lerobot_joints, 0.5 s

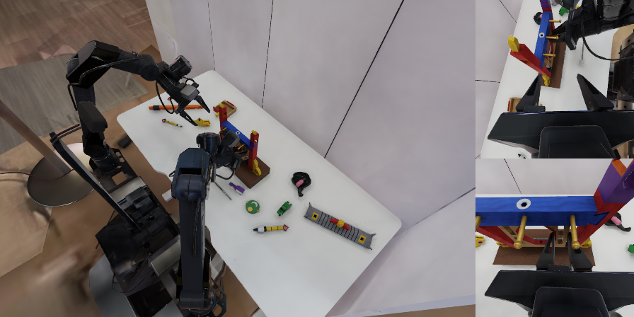R joints 47 129 -57 -38 -40 24, 413 -48 125, 91 2 -42, 2 -100 0, 25. L joints -18 107 -73 20 -37 53, 352 116 222, 26 -70 -66, -97 -19 -17, 69. Camera 30 -471 900, 37 43 -82, 76 -65 0
{"right_j1.pos": 46.8, "right_j2.pos": 128.7, "right_j3.pos": -57.3, "right_j4.pos": -37.6, "right_j5.pos": -39.7, "right_j6.pos": 23.9, "right_grip.pos": 25, "left_j1.pos": -17.5, "left_j2.pos": 106.9, "left_j3.pos": -73.2, "left_j4.pos": 20.3, "left_j5.pos": -37.3, "left_j6.pos": 53.3, "left_grip.pos": 72}

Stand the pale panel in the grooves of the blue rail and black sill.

{"right_j1.pos": 47.0, "right_j2.pos": 129.8, "right_j3.pos": -55.6, "right_j4.pos": -43.2, "right_j5.pos": -40.7, "right_j6.pos": 22.2, "right_grip.pos": 0, "left_j1.pos": -17.5, "left_j2.pos": 106.9, "left_j3.pos": -73.2, "left_j4.pos": 20.3, "left_j5.pos": -37.3, "left_j6.pos": 53.3, "left_grip.pos": 73}
